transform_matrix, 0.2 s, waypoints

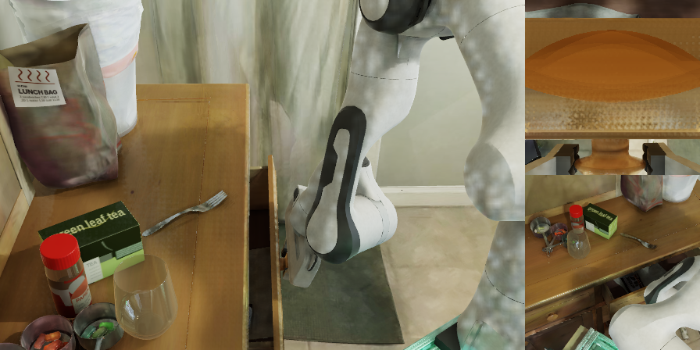R 423 90 -184, 21 31 -93, 83 -55 0, 46. Camera -307 657 757, 65 -45 -61, -57 -82 0
matrix: 0.510 0.835 0.209 0.423 0.775 -0.551 0.311 0.090 0.375 0.004 -0.927 -0.184; gripper: 0.046

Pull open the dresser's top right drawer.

matrix: 0.510 0.835 0.209 0.393 0.775 -0.551 0.310 0.047 0.374 0.004 -0.928 -0.185; gripper: 0.039
